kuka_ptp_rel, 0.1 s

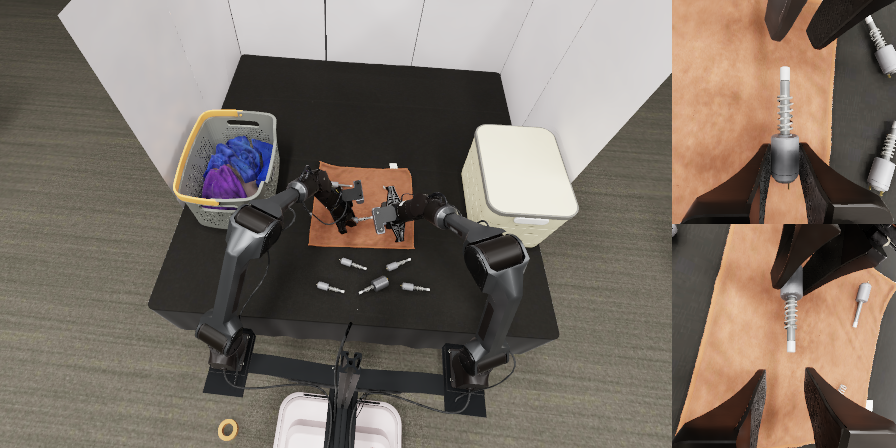R joints 25 112 -70 27 25 -108, 407 -80 100, 37 39 -84, 84 24 48, 29. L joints -23 129 -95 -34 52 76, 406 12 73, 3 -49 -87, -99 -14 5, 21. Camera -198 22 1031, 52 3 -85, 7 -100 0

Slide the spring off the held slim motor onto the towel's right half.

R: PTP_REL {A1 0.05, A2 0.00, A3 -0.01, A4 -0.07, A5 0.00, A6 0.12}
R: GRIP(29.5)
L: PTP_REL {A1 0.03, A2 0.01, A3 0.02, A4 -0.04, A5 0.01, A6 0.08}
L: GRIP(10.3)
